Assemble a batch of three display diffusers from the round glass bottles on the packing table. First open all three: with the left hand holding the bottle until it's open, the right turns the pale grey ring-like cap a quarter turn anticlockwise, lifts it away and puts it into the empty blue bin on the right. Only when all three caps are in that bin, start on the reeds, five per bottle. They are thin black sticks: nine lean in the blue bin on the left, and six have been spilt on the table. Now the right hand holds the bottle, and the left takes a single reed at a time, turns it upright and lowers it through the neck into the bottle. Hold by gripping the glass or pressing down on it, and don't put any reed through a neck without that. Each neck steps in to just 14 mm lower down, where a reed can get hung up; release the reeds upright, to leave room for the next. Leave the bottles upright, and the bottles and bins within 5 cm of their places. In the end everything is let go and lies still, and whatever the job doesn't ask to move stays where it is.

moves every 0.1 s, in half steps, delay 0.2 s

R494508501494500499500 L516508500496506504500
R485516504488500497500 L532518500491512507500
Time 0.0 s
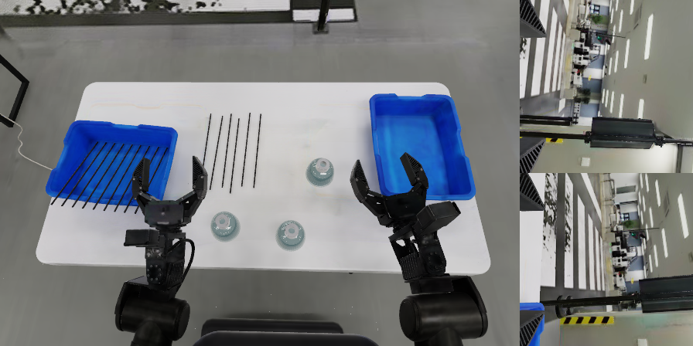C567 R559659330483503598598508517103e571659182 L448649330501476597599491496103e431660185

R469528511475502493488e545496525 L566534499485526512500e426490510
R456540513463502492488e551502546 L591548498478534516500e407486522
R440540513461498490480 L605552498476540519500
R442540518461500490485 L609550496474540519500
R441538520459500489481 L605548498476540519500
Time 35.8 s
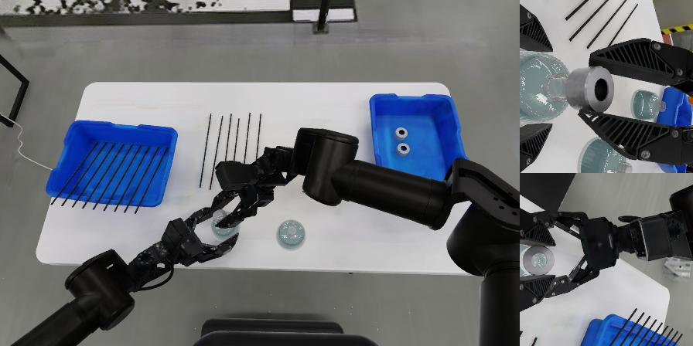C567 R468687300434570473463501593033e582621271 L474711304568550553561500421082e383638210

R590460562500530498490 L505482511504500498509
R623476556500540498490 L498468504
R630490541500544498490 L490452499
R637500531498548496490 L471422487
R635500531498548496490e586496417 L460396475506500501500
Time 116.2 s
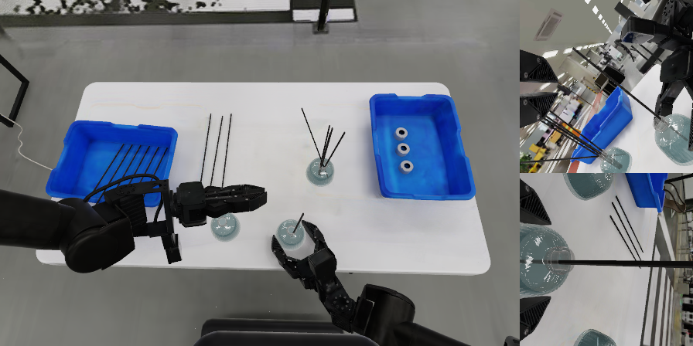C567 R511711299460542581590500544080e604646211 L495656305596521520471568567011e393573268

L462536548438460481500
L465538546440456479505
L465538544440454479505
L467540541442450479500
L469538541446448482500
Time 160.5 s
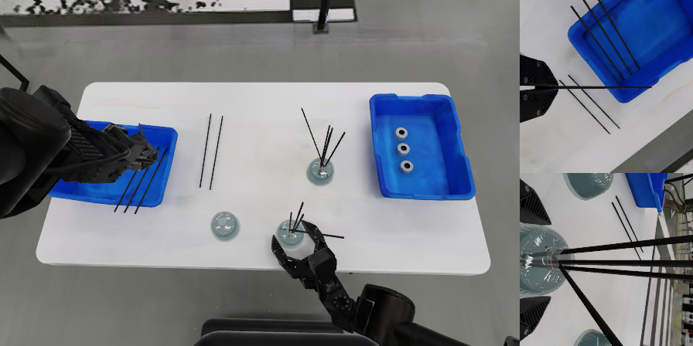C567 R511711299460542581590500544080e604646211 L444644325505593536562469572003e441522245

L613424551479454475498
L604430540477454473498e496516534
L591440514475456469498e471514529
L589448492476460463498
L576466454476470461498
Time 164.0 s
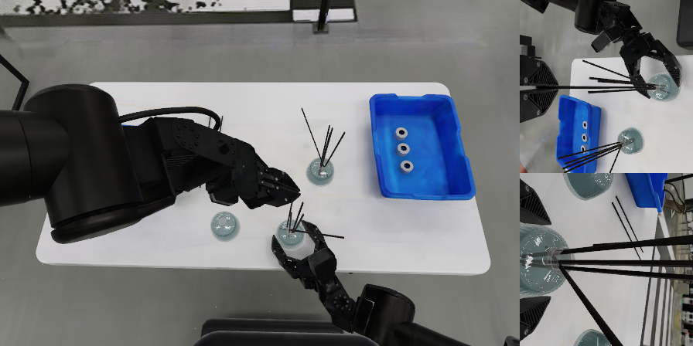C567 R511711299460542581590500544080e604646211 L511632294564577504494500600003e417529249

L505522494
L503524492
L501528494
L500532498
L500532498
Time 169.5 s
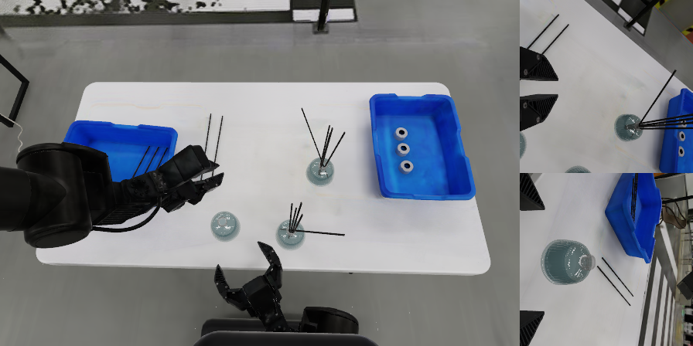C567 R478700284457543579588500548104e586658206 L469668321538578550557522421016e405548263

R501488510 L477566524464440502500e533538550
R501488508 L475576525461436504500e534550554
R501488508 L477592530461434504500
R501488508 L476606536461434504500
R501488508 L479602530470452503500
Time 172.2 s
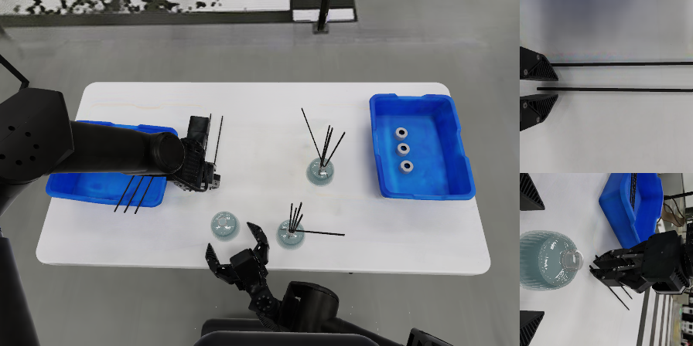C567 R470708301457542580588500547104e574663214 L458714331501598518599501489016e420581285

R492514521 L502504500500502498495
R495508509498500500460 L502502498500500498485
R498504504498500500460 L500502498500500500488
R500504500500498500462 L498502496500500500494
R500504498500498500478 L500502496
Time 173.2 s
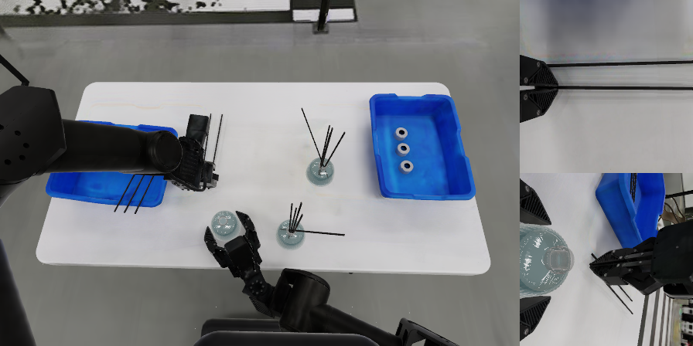C567 R467710306457542580588500548080e570664218 L456707331501598519599502484003e416575282

R500506496e505498511 L441378473515560510498e424410425
R500506496e505498511 L434390483519564512498
R498506496 L438400493521568514498
R500506496 L443414508522566517498
R500508496 L451420521524564517498
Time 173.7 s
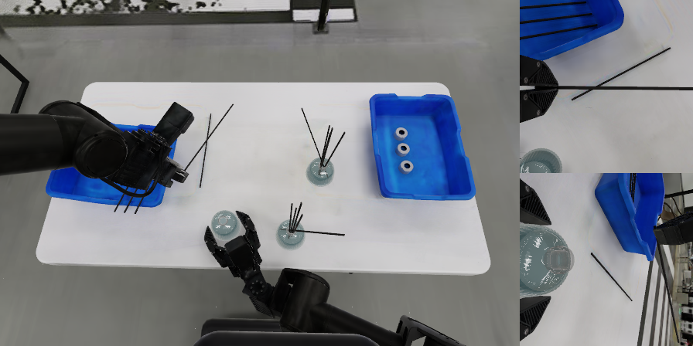C567 R467710306457541580588500547080e570663219 L441679328505595531576517437003e401557266

R500506496 L462428530528562519498
R501506494 L470430535530560519498
R501508494 L486430539532560520498
R501508494 L491426543536560520498
R500506496 L505424543540562521498e467502450
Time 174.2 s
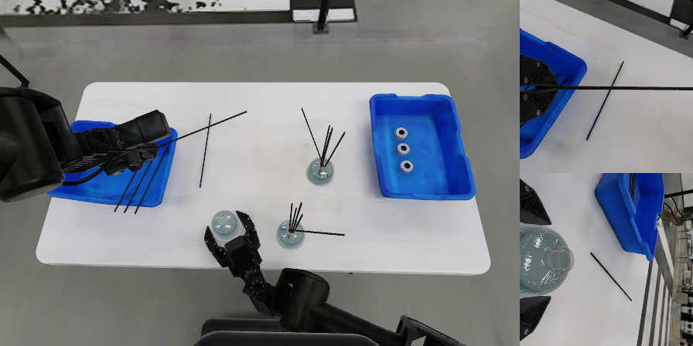C567 R468710306457541580588500547080e571663219 L432659338513585552524548416003e391549250

R500506496e505498511 L509426541542560521498e471506456
R501508494e505496511 L525426533544560521498
R499506494 L527424531546558521498
R501506494 L534424520548556519498
R501508494 L537426512550554520498
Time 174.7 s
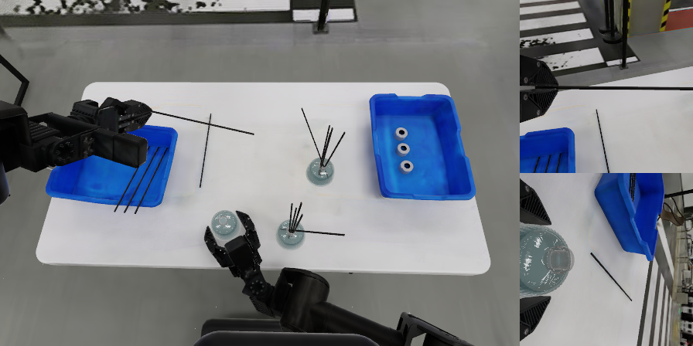C567 R468710306457541580588500547080e571663220 L438638349533563570468577445003e386548240

R501508494 L543434493550554520498
R500506496 L544438483550554518498e486510480
R501506494 L544446465552554518498e480516478
R501508494 L543452455555554516498
R501508494 L542468434553554516498
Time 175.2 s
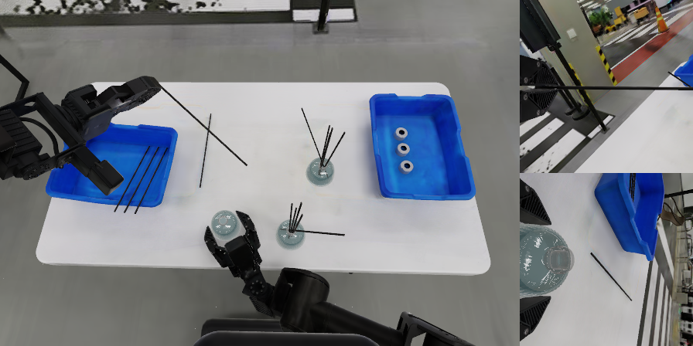C567 R468710306457541580588500547080e571663220 L449619347562536570441580511003e383549236

R498506496 L537478424553552516498
R500506496 L532496409553552516498
R501508494 L527508400553552516498
R501508494 L518532393551552514498e468550484
R501506494e505496511 L512546391551552514498e467560488
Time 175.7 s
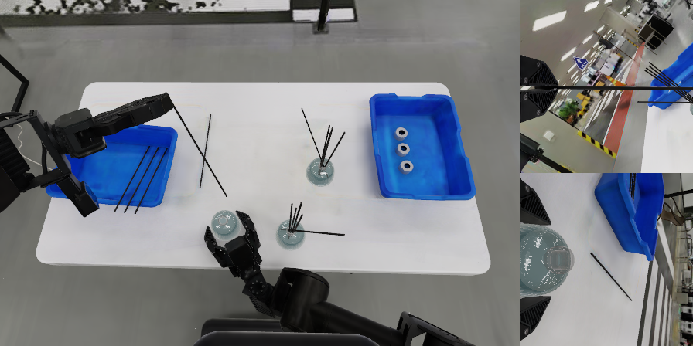C567 R468710306457541580588500547080e571663221 L459614326588517545453548574003e378555231

R500506496e505496513 L505566398549546513498
R498506496 L504578406547544515498
R500506496 L513576439531532510498
R500506496 L523562474519520506498
R500506496 L523536496512510503498
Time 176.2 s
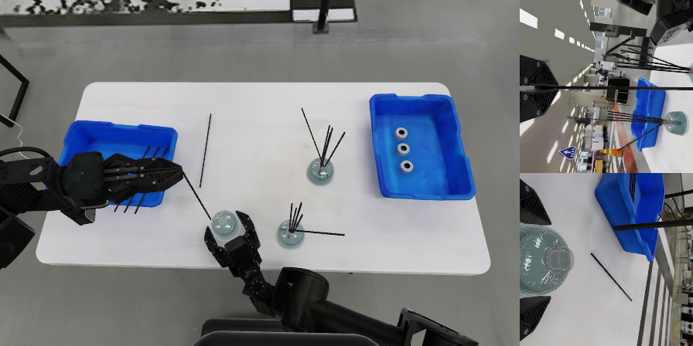C567 R467710306457541580588500547080e572663222 L463629301598518511488506599003e371570230

R500506496 L516518504504504500498
R500506496 L508508505
R500506496 L504504502
R500506496 L500504500
R500506496 L500504498
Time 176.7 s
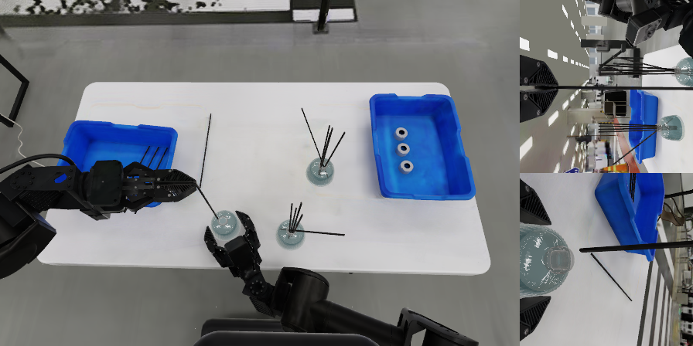C567 R467710306457541580588500547080e572663222 L467634301598518507493500600003e369581231

R500506496 L500504498
R500506496 L500504498
R500506496 L500504498
R500506496 L500504498
R500506496
R500506496
R500506496
R500506496
R500506496
R500504496 L502504498
R500504496 L506506499
R500506496 L510510501
R500504496 L514516500
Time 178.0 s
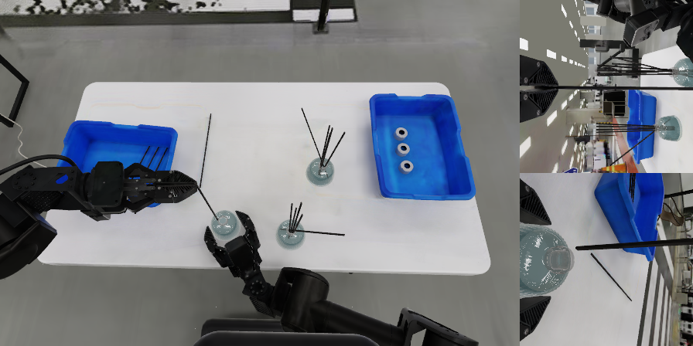C567 R467710306457541580588500547080e572663222 L467636301598519507493501600003e369583231

R500504496 L510522501
R500504496 L506526503
R500504496 L501524506
R500504496 L500524504
R500504496 L502524498502500502498
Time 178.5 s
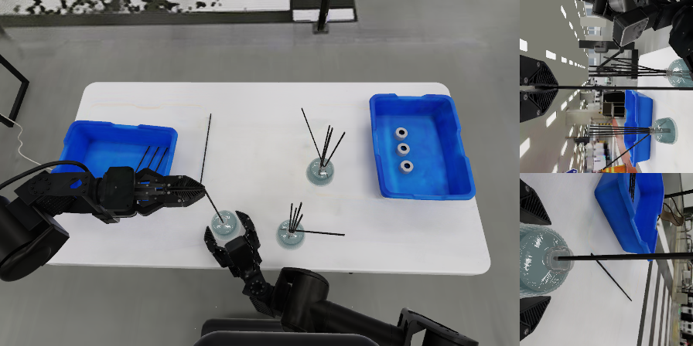C567 R467710306457541580588500547080e572663222 L469641300598518507493500600003e368589232

R500504496 L505524494
R500504496 L509520491504500502498
R500504496 L513522489
R500504496 L511522491
R500504498 L507526493
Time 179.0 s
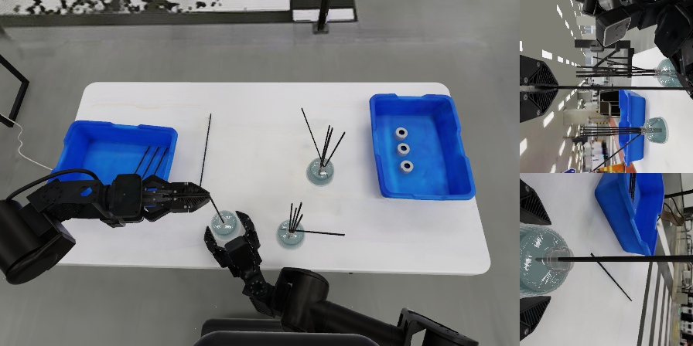C567 R467710306457541580588500547080e572663222 L471647299598520508493498600003e370588236

R500504498 L500530498
R500504498 L498530500
R500504498 L498522500
R500504498 L498516500
R500504498 L500508500
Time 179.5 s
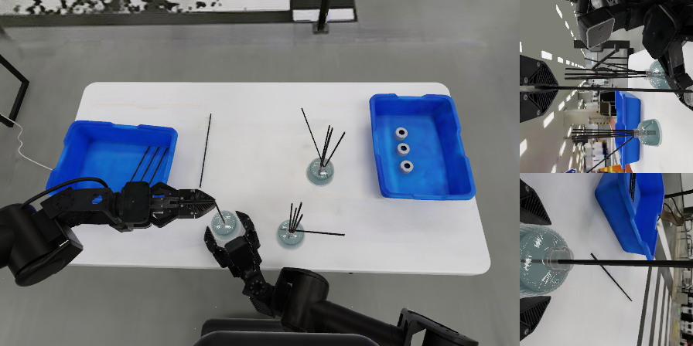C567 R467710306457541580588500547080e572663222 L472654298598520507493499600003e372588241

R500504498 L500502502
R500504498 L498500502
R500504498
R500504498
R500504498
R500504498
R500504498
R500504498
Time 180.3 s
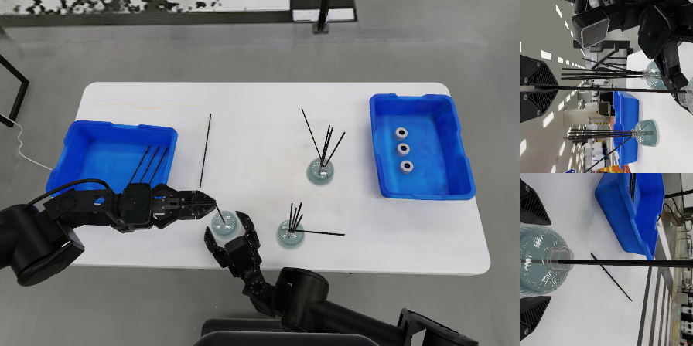C567 R467710306457541580588500547080e572663222 L472654298598520507493498600003e372589242

R500504498
R500504498
R500504498
R500504498
R500504498 L500500500500500500514
R500504498 L500498500500500500509
R500504498 L494488499498500500507
R500504498 L488478501494500499500
R500504498 L471456505473502493500
R500504498 L456442511453504489500
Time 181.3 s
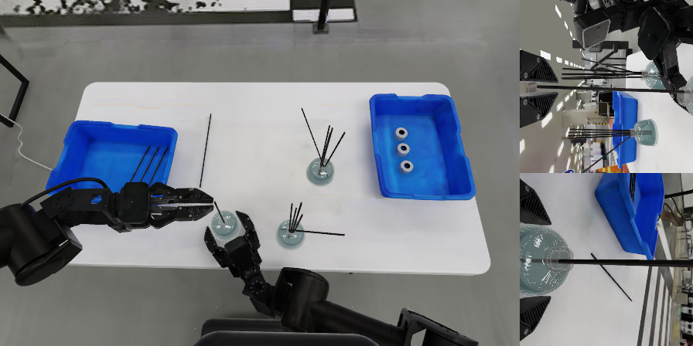C567 R467710306457541580588500547080e572663222 L470653298598520507493501600011e372587241

R500504498 L453450521439502485500
R500504498 L455466527427500484500
R500504498 L461486526421496483500
R500504498 L465492526422494481500e523484547
R500504498 L469502525422490479500
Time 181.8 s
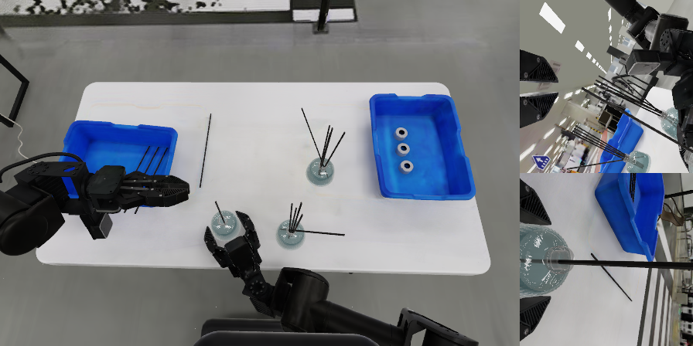C567 R467710306457541580588500547080e572663222 L459642303600506498498558582011e373582243

R500504498 L473506529424486479500
R500504498 L475514527424482479500
R500504498 L475518527424478479500
R500504498 L477526526424474479500e501526508
R500504498 L479530526424472479500e494528497
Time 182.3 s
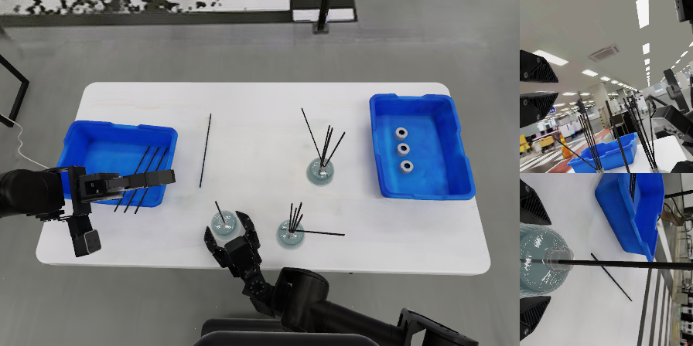C567 R467710306457541580588500547080e572663222 L452642310598488516508597524011e377581252

R500504498 L481528528428466480505
R500504498 L485532528429464484505
R500504498 L488538521429462484505
R500504498 L492538519431458484500
R500504498 L494542515433456487500e487470470
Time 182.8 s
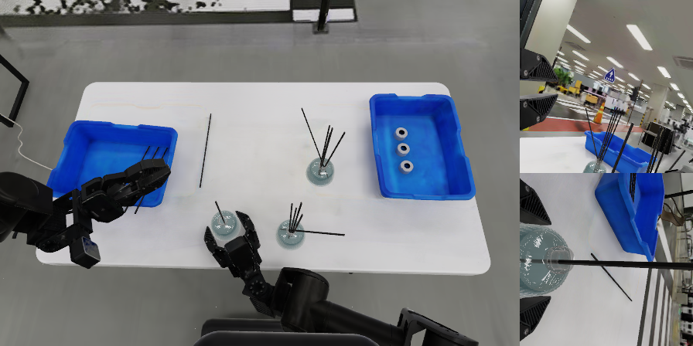C567 R467710306457541580588500547080e572663222 L447650319584495554528590465016e377583251

R500504498 L496544514435456491500e500454486
R500504498 L501544512438456493500
R500504498 L507544509440458495500
R500504498 L511546505444460496500
R500504498 L514546504448462496500
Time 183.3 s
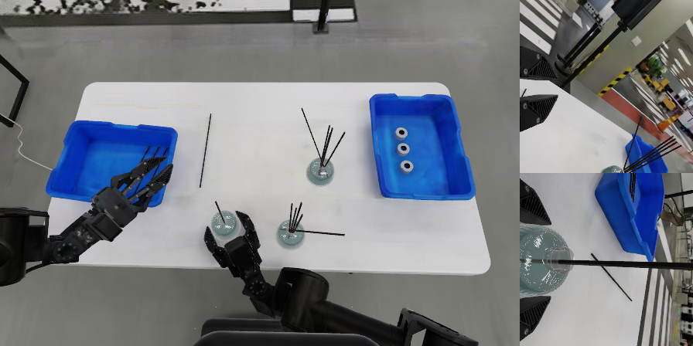C567 R467710306457541580588500547080e572663222 L444661326554528579557557441017e378573250

R500504498 L516544502452464499500
R500504498 L520540504456468499500e531470526
R500504498 L522538504458470497500e529480525
R500504498 L521536506460470498500
R500504498 L524540505462472500500
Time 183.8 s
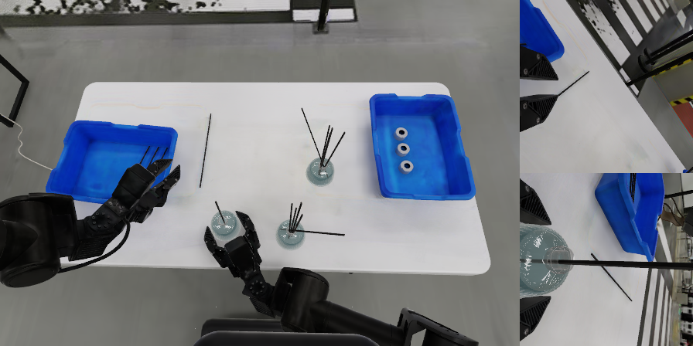C567 R467710306457541580588500547080e572663222 L443674329526562574580530447017e388563259

R500504498 L524542505462472498500
R500504498 L519548508458468497500
R500504498 L521552510456466497500
R500504498 L527566515452462497500
R500504498 L526580517446458496500
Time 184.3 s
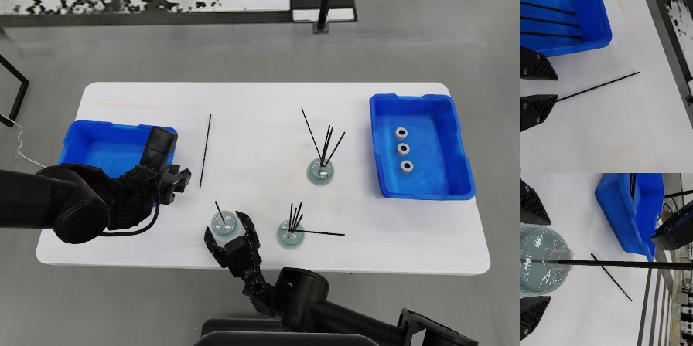C567 R467710306457541580588500547080e572663222 L446686330507586550594511468017e401563269

R500504498 L524578519460468496500e562564557
R500504498 L518572522474478495500e542572543
R500504498 L507558507482486498500
R500504498 L507534507492494499500
R500504498 L506516501
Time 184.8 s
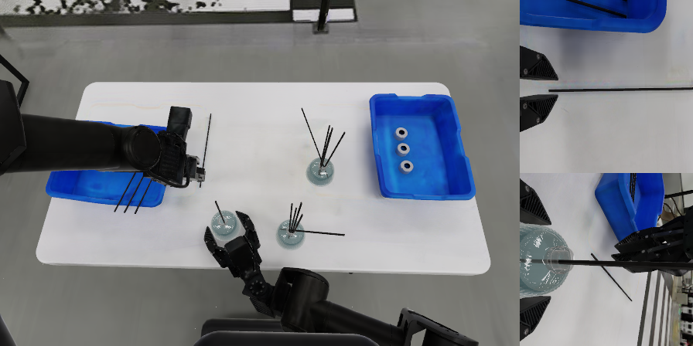C567 R467710306457541580588500547080e572663222 L449704334500598521600502492017e414572281

R500504498 L504506496
R500504498 L506502497
R500504498 L506500497
R500504498 L506500497
R500504498 L504500496
R500504498 L504500496
R500504498 L504500496
R500504498 L504500496
R500504498 L504500498
R500504498 L504500498
R500504498
R500504498
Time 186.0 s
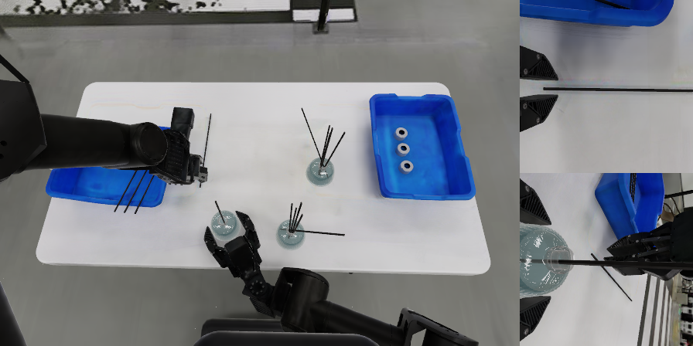C567 R467710306457541580588500547080e572663222 L450706334500598519600502493017e416576283

R500504498
R500504498 L500506498
R500504498 L500514498
R500504498 L500526498
R500504498 L498536500
R500504498 L498532500
R500504498 L498524500
R500504498 L498514502
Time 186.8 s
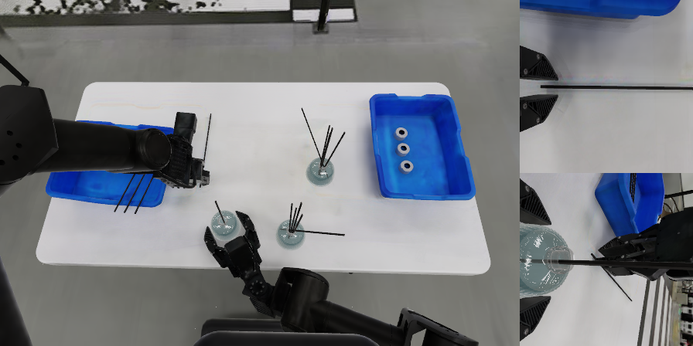C567 R467710306457541580588500547080e572663222 L450712333500598519600501493017e417579284

R500504498 L498508502
R500504498 L498504504502502500494
R500504498 L498502502502502500494e492508497
R500504498 L498502500500500500485e490506497
R500504498 L498502496498498500487
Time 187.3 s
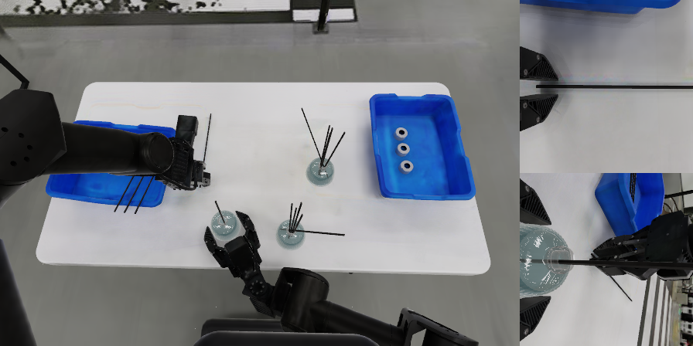C567 R467710306457541580588500547080e572663222 L450714334500598520600501492013e418581284

R500504498 L496502498500500502493
R500504498 L494502497
R500504498 L492484495
R500504498 L489468493498504500500
R500504498 L471430489498514502498
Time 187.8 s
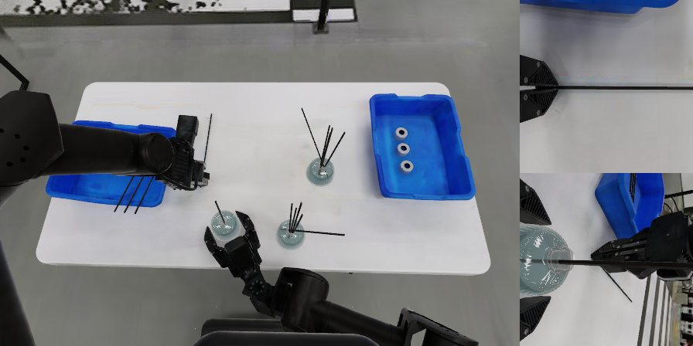C567 R467710306457541580588500547080e572663222 L451713333500598520600501492003e415578283

R500504498 L456402481498520504498
R500504498 L432384476499532508498
R500504498 L417382471501542510498
R500504498 L402386473502550514498e438422423
R500504498 L398392477504554517498e437436417
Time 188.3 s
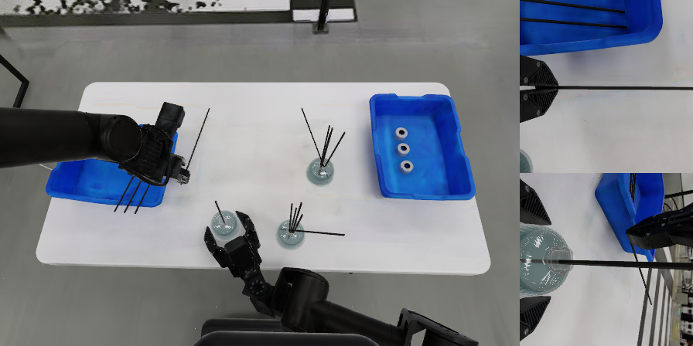C567 R467710306457541580588500547080e572663222 L438690328500598518594506467003e407563273

R500504498 L405404487508556517498
R500504498 L412412494512556517498
R500504498 L421422501514556520498
R500504498 L429428506516554520498
R500504498 L442434512520554518498
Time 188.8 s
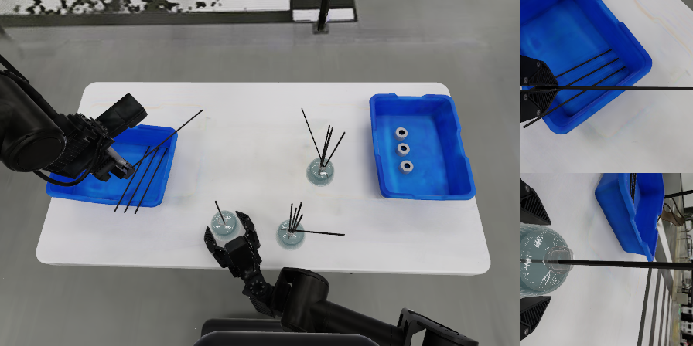C567 R467710306457541580588500547080e572663222 L413666326495596528562525426003e393550253

R500504498 L450438517522554519498
R500504498 L462442520526558519498
R500504498 L469440527530560519498
R500504498 L483442524534560520498
R500504498 L493440527538562522498
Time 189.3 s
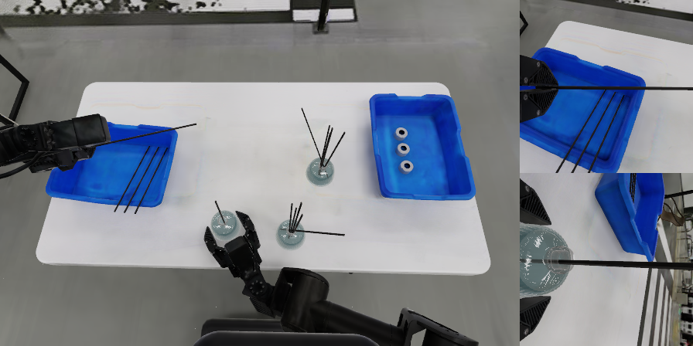C567 R467710306457541580588500547080e572663222 L402649333498586552509552415003e384546233

R500504498 L509442523542564521498e482510446
R500504498 L514442522544560519498e481516456
R500504498 L531448511546560517498
R500504498 L540448506548560517498
R500504498 L551456494549560515498
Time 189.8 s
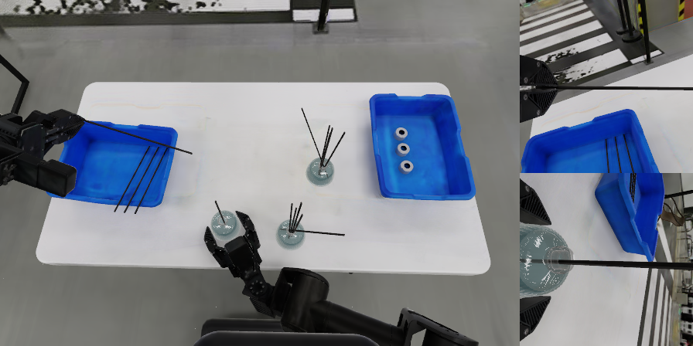C567 R467710306457541580588500547080e572663222 L406632340522560577454576454003e380548220

R500504498 L556456486549560515498
R500504498 L565464473549560513498
R500504498 L568468465549560513498
R500504498 L572480452549558513498
R500504498 L575482444551558514498
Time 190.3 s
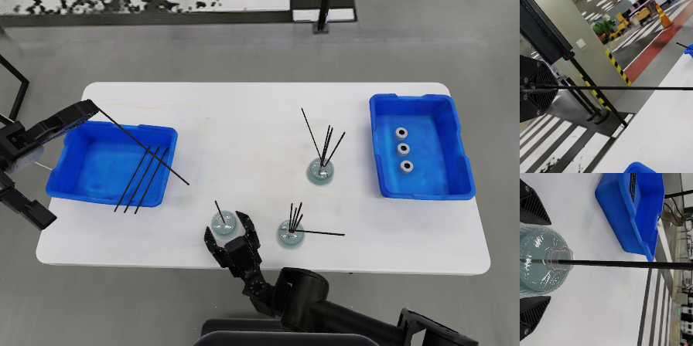C567 R467710306457541580588500547080e572663222 L423621335560530574435572524003e377553218

R500504498 L582496429549560513498
R500504498 L583504423549562513498
R500504498 L582522413549562513498
R500504498 L580532412551560516498
R500504498 L582548413546558517498
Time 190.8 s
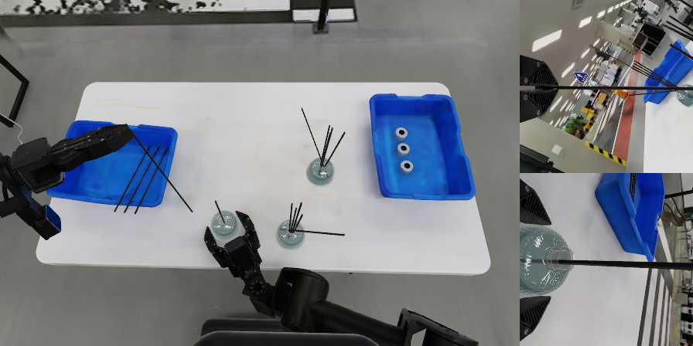C567 R467710306457541580588500547080e572663222 L444620316591513539459537583003e372565220

R500504498 L586556417544556517498
R500504498 L576550450533540512498
R500504498 L565538479521524506498
R500504498 L543524497512512503498
R500504498 L526510503504504498498
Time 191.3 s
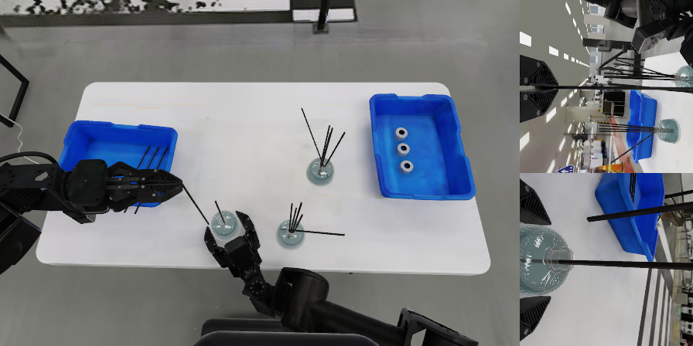C567 R467710306457541580588500547080e572663222 L464633299598520504495502600003e368584225

R500504498 L512504503
R500504498
R500504498
R500504498
R500504498
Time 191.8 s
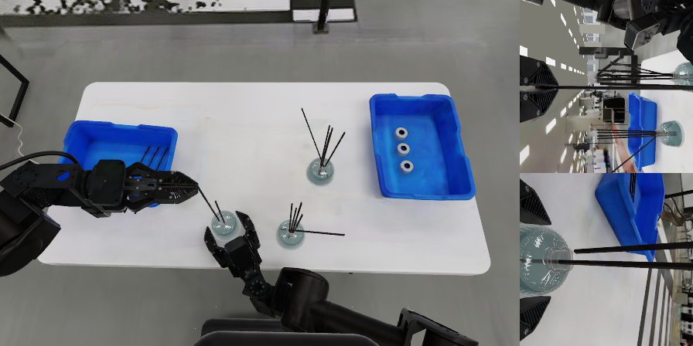C567 R467710306457541580588500547080e572663222 L467635300598519503497500600003e367594226

R500504498
R500504498
R500504498
R500504498
R500504498
R500504498
R500504498
R500504498
R500504498 L502502502
R500504498 L503506506
R500504498 L505516507
R500504498 L508522505
R500504498 L506526503
R500504498 L504526500
R500504498 L504528500
